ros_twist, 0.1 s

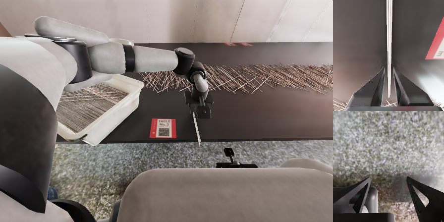R 304 -290 -351, 37 0 -93, 0 -100 0, 89. L 418 -64 17, 0 0 -100, 1 100 0, 21. Base. Camera 64 61 389, 70 0 -71, -1 -100 0

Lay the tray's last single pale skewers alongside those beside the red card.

right_twist: {linear: {x: 0.000, y: 0.000, z: 0.000}, angular: {x: 0.00, y: 0.00, z: 0.00}}
right_gripper: {position: 0.089}
left_twist: {linear: {x: -0.002, y: 0.000, z: 0.004}, angular: {x: -0.02, y: 0.01, z: -0.01}}
left_gripper: {position: 0.022}
cmd_vel: {linear: {x: 0.000, y: 0.000}, angular: {z: 0.00}}
